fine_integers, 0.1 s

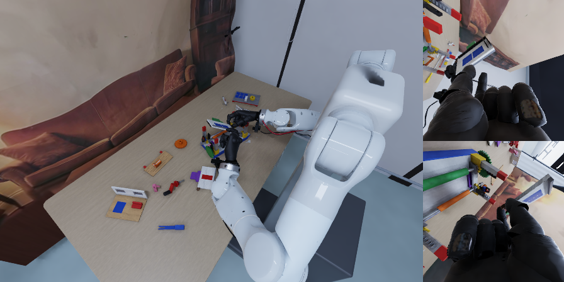R 407 -8 182, 36 93 2, -90 34 29, 12, tips 13 -137 185, 8 -159 187, -6 -136 119, 4 -135 105, 26 -135 103. L 360 98 240, 61 -67 -44, 1 -54 84, 22, tips 18 137 190, 20 169 187, -2 143 106, 14 142 90, 39 133 86. Camera 75 610 843, 39 -54 -75, -81 -59 0
40748,-807,18158,-7337,15038,11658,1244,1318,-13658,18508,843,-15888,18669,-572,-13591,11889,410,-13452,10497,2557,-13539,10294,35972,9841,23977,20577,3829,6913,2198,1783,13656,18976,1980,16937,18668,-153,14257,10579,1412,14226,8990,3949,13326,8601

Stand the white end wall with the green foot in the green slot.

40419,-541,17903,-7304,15015,11685,0,1306,-13667,18510,842,-15891,18671,-572,-13591,11889,409,-13454,10495,2557,-13539,10294,36159,9960,23965,20541,3639,7055,2409,1850,13697,18942,2013,16858,18615,-153,14257,10579,1412,14227,8990,3942,13330,8593
